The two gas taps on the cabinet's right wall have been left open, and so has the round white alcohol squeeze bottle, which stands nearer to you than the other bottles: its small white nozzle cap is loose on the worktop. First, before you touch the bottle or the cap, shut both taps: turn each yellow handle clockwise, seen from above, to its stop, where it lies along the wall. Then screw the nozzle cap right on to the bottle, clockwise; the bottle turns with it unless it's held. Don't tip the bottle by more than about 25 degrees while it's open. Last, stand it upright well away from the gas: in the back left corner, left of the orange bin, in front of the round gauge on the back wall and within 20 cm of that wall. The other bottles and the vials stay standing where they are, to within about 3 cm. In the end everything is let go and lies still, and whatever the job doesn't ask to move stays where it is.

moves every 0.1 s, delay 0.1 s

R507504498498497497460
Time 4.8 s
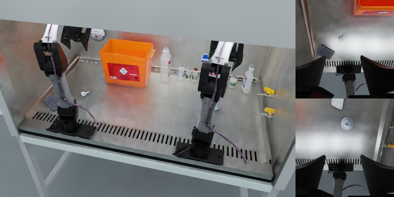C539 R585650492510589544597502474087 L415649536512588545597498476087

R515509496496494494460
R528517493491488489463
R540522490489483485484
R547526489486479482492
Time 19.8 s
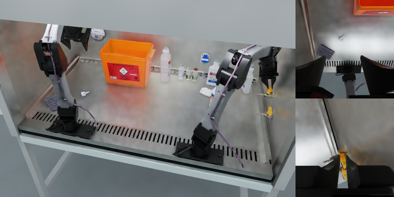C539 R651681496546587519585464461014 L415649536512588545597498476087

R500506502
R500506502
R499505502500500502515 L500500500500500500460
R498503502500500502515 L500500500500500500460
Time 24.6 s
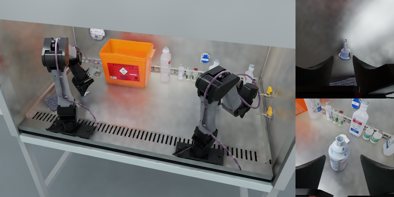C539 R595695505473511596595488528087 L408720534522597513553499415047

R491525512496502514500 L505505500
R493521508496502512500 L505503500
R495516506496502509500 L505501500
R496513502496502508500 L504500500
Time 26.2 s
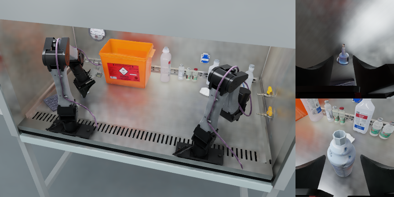C539 R592703509474510596597501526087 L410722534523597512553498415047

R498500500500499500460 L501500501500501501460
R498499500500499500475 L501500500500500500471
R499500500500500500488 L500500501500500500477
R499500500500500500488 L500499501500500500477
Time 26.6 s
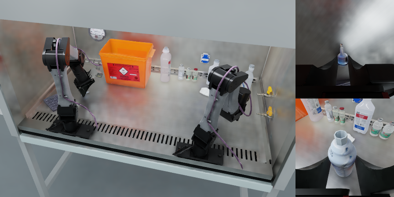C539 R592703509474510596597501526057 L410722534522597512553498415023

R499500500500499500488 L500499501500500500477
R497493500 L498492499
R495485500 L496486497
R480478501501494499490 L495471495
R467471502502489498490 L495456495504500499490
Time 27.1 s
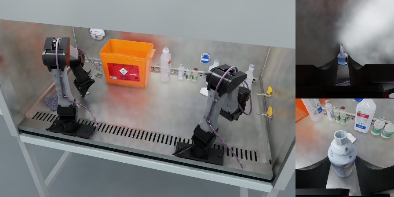C539 R590702509473511596596505527057 L410722531522597508553495415023

R452473503504482496490 L517446498511501494490
R442479503505477496490 L538444498515502489490
R436487502505474496490 L561448492514503484490
R434490501505473497490 L574452488512502480490
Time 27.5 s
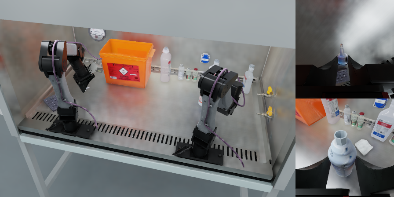C539 R573698510456512589590506544057 L416708528525596514550499413023

R437490500505473497490 L578455483509500478490
R440491500505474497490 L579456482508499478490
R457498500506480498490 L579457481507499477490
R474505502506487498490 L577459480506498477490
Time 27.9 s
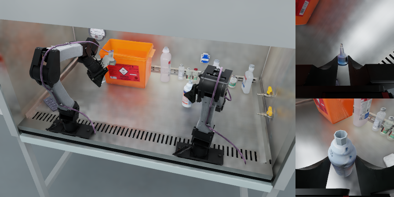C539 R552698510433512573574506567057 L441696523543587523544502410023

R489510502504493499490 L576461479505498477490
R495511500502496499490 L575463479504497478490
R498506499503497499490 L572468481504497480490
R498503499503497499490 L570472484504496481490
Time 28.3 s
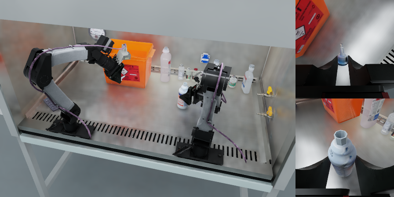C539 R547702511428511569569504572057 L469685517564571528538501408023

R498501499502497499490 L570478487504496482490
L570485488504496483490
L569490491504496483490
L569493492505497483490
